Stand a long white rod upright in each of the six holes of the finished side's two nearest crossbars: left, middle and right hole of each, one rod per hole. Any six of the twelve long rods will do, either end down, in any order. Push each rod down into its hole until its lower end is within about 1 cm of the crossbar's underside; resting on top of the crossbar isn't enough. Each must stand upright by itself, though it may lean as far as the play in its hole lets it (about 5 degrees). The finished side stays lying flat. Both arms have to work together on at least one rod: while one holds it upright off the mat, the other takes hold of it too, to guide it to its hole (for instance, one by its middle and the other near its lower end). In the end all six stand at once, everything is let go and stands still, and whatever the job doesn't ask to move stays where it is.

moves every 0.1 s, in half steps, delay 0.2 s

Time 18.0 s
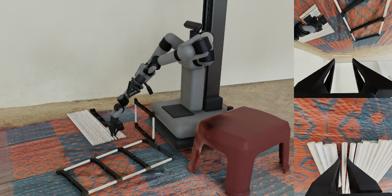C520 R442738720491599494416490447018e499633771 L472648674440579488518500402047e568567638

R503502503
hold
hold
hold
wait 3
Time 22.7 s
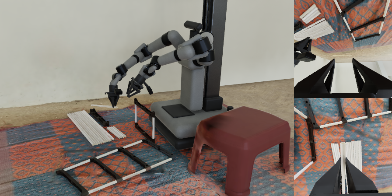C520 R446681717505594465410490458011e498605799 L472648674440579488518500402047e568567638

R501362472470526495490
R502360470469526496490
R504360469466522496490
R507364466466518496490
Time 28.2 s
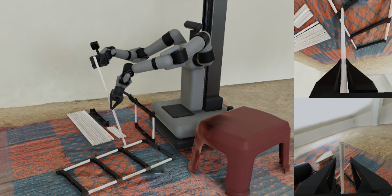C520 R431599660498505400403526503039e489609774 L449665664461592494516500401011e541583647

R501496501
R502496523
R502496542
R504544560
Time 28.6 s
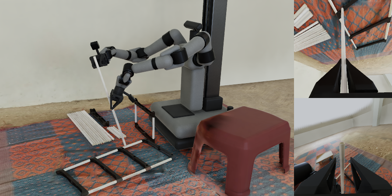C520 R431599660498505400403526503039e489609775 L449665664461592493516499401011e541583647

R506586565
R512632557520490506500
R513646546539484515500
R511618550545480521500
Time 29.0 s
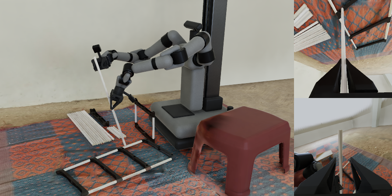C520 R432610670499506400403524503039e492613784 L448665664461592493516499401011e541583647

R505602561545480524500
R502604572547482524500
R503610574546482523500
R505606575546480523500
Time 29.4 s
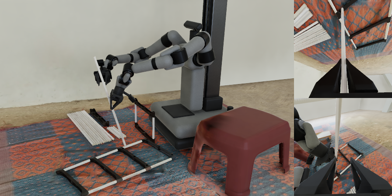C520 R435636681508537408401510495039e493611789 L448665664461592493516499401011e541583647

R503602577546480523500
R505602575546480523478
R503604574546480523478
R505608569547480521489
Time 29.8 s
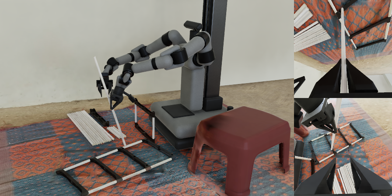C520 R436659695511568427402497482034e494607792 L448665664461592493516499401011e541583647

R505608567546482520500
R507610557545482521500
R510612546545480521500
R509616533545480521500
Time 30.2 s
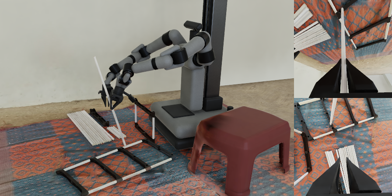C520 R436683711505590456406489467016e494607791 L448665664461592493516499401011e541583647

R506620527545480521500
R511626509533484515500
R520636498522490509500
R520622492510496502500
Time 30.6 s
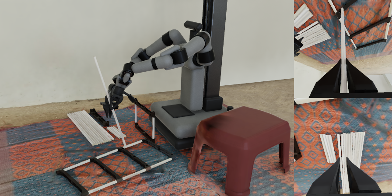C520 R436706720493599487414488451016e494613782 L448665664461592493516499401011e541583647

R520602486
R509564486
R505536487
R503514489
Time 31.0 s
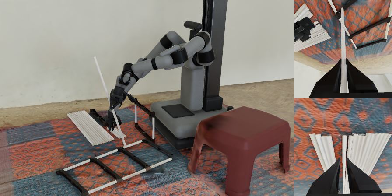C520 R438730721491600496416490447016e496625771 L448665664461592493516499401011e541583647

R502504493
R502500496
hold
hold
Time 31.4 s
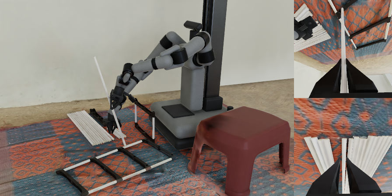C520 R438732719491599495416490447016e496628768 L448665664461592493516499401011e541583647

R503512497 L498502504
R503522497 L497502508
R506528497 L494504511
R507528496 L493504510
R509516497 L491508505
R516510502 L491508503
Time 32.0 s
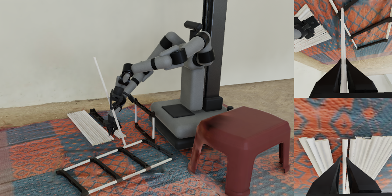C520 R438736720491599495416490447016e497629766 L448666666461592494515500401011e540583648

R513506505 L492510500
R508502506 L493508498
R510502507 L494506500
R508502506 L494502500
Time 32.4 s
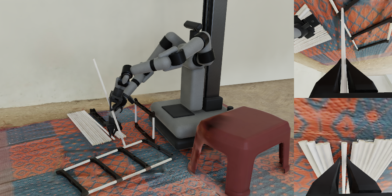C520 R439737719491599494416489447016e498630765 L447668666462592493515499401011e539585648

R506502503 L494502500
R506504503 L494504500
R507504502 L494506500
R507504502 L496502501
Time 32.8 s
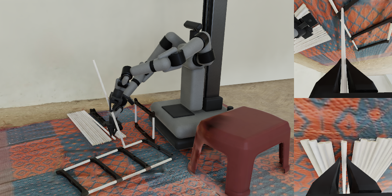C520 R440738720491599495416489447016e498630766 L447670666462592493516499401011e538586649

R506502500 L496498501
R504502499 L496496501
R506502500 L496494501
R504502502 L496494501
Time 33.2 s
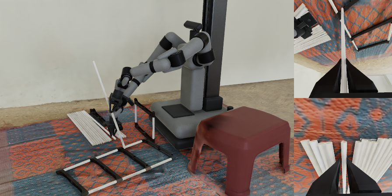C520 R440738720491599495416490447016e498630767 L447671666462592493516499401011e538587649

R504502502 L496494501
R504502499 L496496501
R503502500 L496494501
R504502499 L496496501
R504502499 L496496501
L496496501
L497496500
L497496500
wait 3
L493498501
L487500501
L490506501
L498512504
L503514503
L503512500
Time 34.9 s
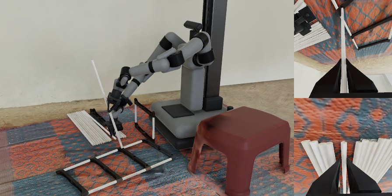C520 R441738720491599494416490447016e498630767 L444671666461592493516499401011e537587650

L501508501
L501504501
hold
hold
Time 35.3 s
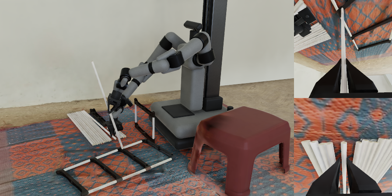C520 R441738720491599494416490447016e498631767 L444672666461592493516499401011e537588650

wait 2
R500498500500498500500 L501490501
R499498499500496500500 L503476500
R497498500500496500483 L501466499
R496498501501496501483 L499460499
R496496504501498501490 L503470492
R494496503501498501490 L510482490
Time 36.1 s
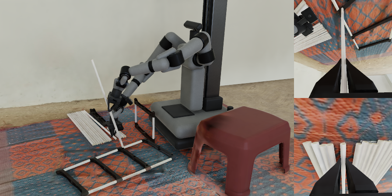C520 R441738720492599493416490446011e498631767 L444669667461592494515499401011e537586650

R494488503501500501490 L522482485
R494478503 L529474481
R493452507 L532472476499498501490
R484428509 L531470474
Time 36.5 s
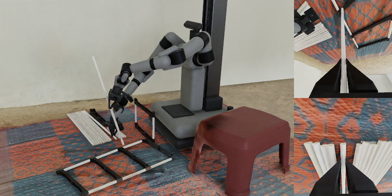C520 R442738719492599493417490446011e498630768 L446665666461592494515500401011e539583648

R480406519499500501490 L526478478
R484396526494500500490 L519482485499498501490
R488396536492500497490 L499502490
R489398541492502494490 L485518492
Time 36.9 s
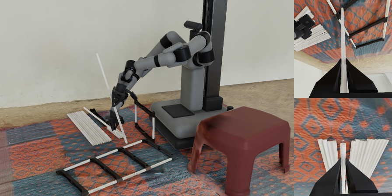C520 R443724719494599490417490446011e496623777 L452660663460591494515500401011e544579645

R489426532494500497490 L485526495
R491450520496498498490 L494526505
R495478510 L498518504
R497490503 L499510499
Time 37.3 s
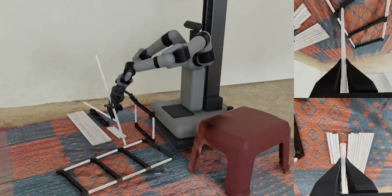C520 R442708725497599484416489447011e495612788 L450663661460591493516499401011e544581645

R494494503 L499506499
R494492503
R496494501
R496494501
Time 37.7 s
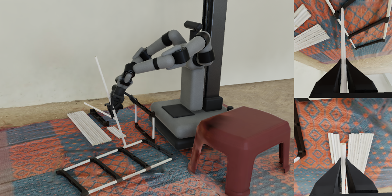C520 R442707725499599484416490447011e495611790 L450665662460592493516499401011e543582646

R494494500
R494494500
R494494500
R496494501
R496496501
R494494500
R494494500
R494494500
R496494498
R494494500 L495500510
R496496501 L491502520
L491504525
R497498500 L491504522
R497496500 L491506514
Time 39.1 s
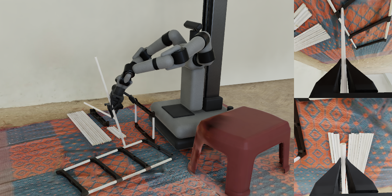C520 R442707725499599484416490447011e495611790 L449665664460591493515500401011e542583646

R497496500 L490510510
R497496500 L494512505
R496496501 L497510503
R496498501 L499510501
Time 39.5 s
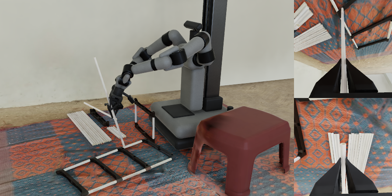C520 R442706725499599484416490447011e495611790 L447667667460591494515500401011e540584648

R496498501 L499506499
R497498500 L499506499
L499508499
R496498501 L499510499
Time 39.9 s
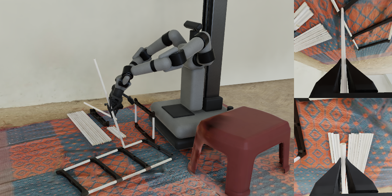C520 R442706725499599484416490447011e495611790 L447669667460591494515500401011e539585648

R496498501 L499506501
R496498501
hold
hold
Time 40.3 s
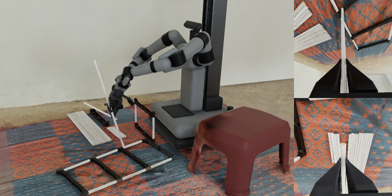C520 R442706725499599484416490447011e495611790 L447670667460591493516500401011e539586648

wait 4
L496500498
L492502500
L494506500
L498512504
L501512504
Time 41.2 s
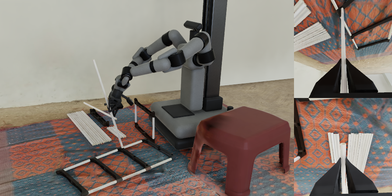C520 R442706725499599484416490446011e495610790 L445670666460591492516499401011e538587649

L500510503
L501506504
L501504501
hold
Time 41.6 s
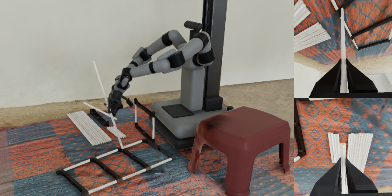C520 R442706725499599484416490446011e495610790 L445672666460591492516499401011e538588649

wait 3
L504502504
L505504506
L504504504
L503506503
L503506500
L503506500
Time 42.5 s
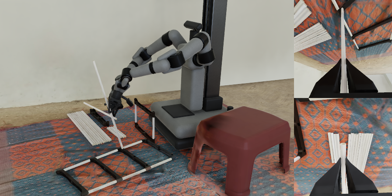C520 R442706725499599484416490446011e495610790 L445672667460591493516500401011e538588649

L503506500
L503506500
L503506500
L503506500
L503506500
L504506499
L504506499
L503506500
L504506502
L504506502
L503506500
L503506500
L504504502
L506506500
L507506499
L508506500
L510506502
L507506502
L507506502
L507506502
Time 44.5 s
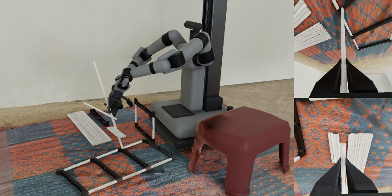C520 R442706725499599484416490446011e495610790 L445672667459591493516500401011e538588649

L507506502
L507506502
L507506502
L506506500
L504504499
L504504499
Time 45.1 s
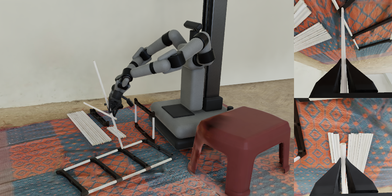C520 R442706725499599484416490446011e495610790 L445672667459591493515500401011e538588649

L503504497
L504504499
L504504499
L503504497
L503504497
L503504497
L504504499
L504504499
L503500497
L502498496
L502498496
hold
L497494500
L497494500
L497494500
L499494499
L497494497
L497494497
L496494498
L496494498
L497496497
L497494497
L497494497
L493496498
L490498498
L489500497
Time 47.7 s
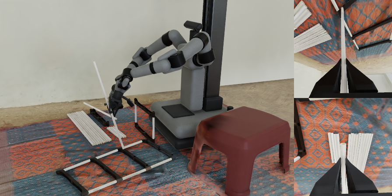C520 R442706725499599484416490446011e495610790 L446672667460591493515499401011e538588649

L490502498
L492502500
L493502501
L491498503
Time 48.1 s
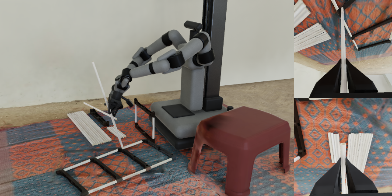C520 R442706725499599484416490446011e495610790 L445673666460591493516499401011e537588649

L493496501
L493496501
L494496503
L494496503
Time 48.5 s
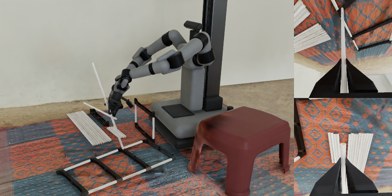C520 R442706725499599484416490446011e495610790 L445674666461592493516499401011e537589649

L493496501
L493496501
L494496503
L494496503
L493496501
L493496501
L494496503
L494496503
L501496501500500506490
L508498503498500510490
L521498505498502516490
L532498502498500518490
L540500501498500518490
L545502501497500520490
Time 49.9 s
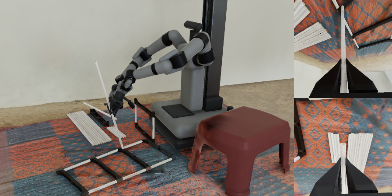C520 R442706725499599484416490446011e495610790 L448673668453588492515499401011e541588646

L547504500497500520490
L545504501498500518490
L533500500497498514490
L523498498497498511490
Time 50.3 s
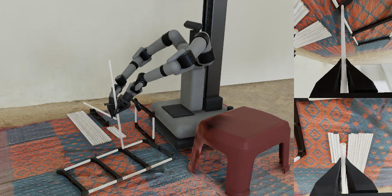C520 R442706725499599484416490446011e495610790 L456674669441580491515500401011e551586640

L509496495498500507490
L503498494
L497496497
L497496497
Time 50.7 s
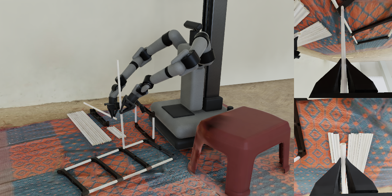C520 R442706725499599484416490446011e495610790 L460674670437577490516500401011e555585638

L497496497
L497496497
L496496496
L496496496
L497496497
L497496497
L497496497
L497496497
L497496497
L496496498
L497496500
L497496503
R507482496496500498490 L503496503500500506490
R512462492493502496490 L510496502498500510490
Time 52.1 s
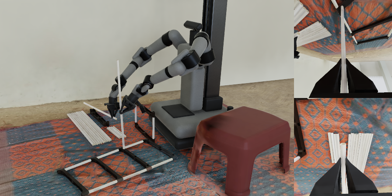C520 R442706725499599484416490446011e495610790 L460674669437577490516500401011e555585637

R522408479483502491490 L510506502498500507490
R532368473476502487490 L503512500
R528346471474504486490 L499508501500498500538
R526348475475506488490 L501506499499498499538
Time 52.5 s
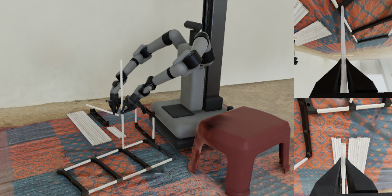C520 R447695722505597475415491448011e496605794 L462674669433574490515500401011e557585637

R536356474474508486490 L517500503499498499530
R540358473472508485490 L529490508500500500510
R538358473472508485490 L563466515501498499500
R539356471471506486490 L582438511500492500500
